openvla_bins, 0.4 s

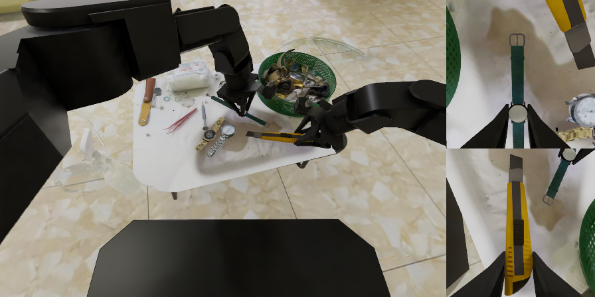R 193 -28 501, -48 29 83, 17 -89 41, 30. L 57 -109 567, 23 62 75, -59 70 -39, 22. Base. Camera 462, -1 -49 -87

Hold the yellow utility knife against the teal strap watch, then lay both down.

127 133 136 127 128 128 0 129 127 130 128 129 128 0 128 128 128
